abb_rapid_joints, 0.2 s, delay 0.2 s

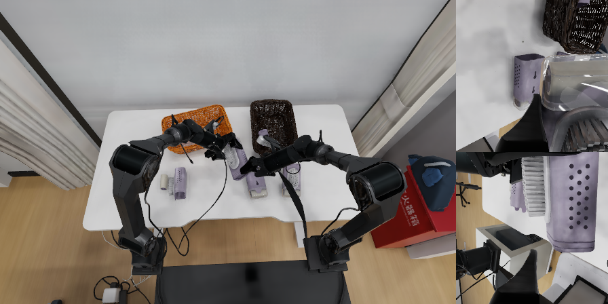R joints 19 93 -47 63 48 -34, 238 -47 201, -2 71 -70, 16 -69 -70, 75. L joints -24 109 -67 -59 44 6, 334 15 183, 6 -70 -71, 19 -69 69, 71. Camera -148 47 1014, 50 -2 -87, -1 -100 1
T_ROB_R: MoveAbsJ [19.0,93.3,-46.6,63.4,48.1,-34.1], vmax, fine, tool0;
T_ROB_R: g_MoveTo 74.8;
T_ROB_L: MoveAbsJ [-24.1,109.2,-67.1,-58.5,43.6,5.9], vmax, fine, tool0;
T_ROB_L: g_MoveTo 71.2;

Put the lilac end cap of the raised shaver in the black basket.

T_ROB_R: MoveAbsJ [21.7,96.9,-45.7,69.2,45.0,-39.3], vmax, fine, tool0;
T_ROB_R: g_MoveTo 73.7;
T_ROB_L: g_MoveTo 30.1;
